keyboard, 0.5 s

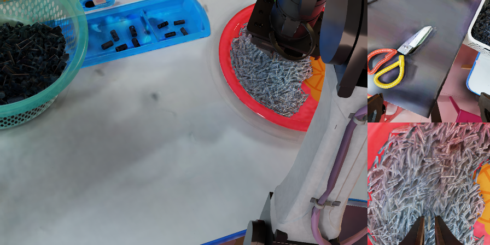R 244 728 610, 8 97 23, 94 0 -33, 9. L -329 453 60, -35 88 32, 66 -1 75, 90. Camera 765, 13 83 54, 99 -15 0

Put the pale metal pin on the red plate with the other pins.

R> a1 r26 s4
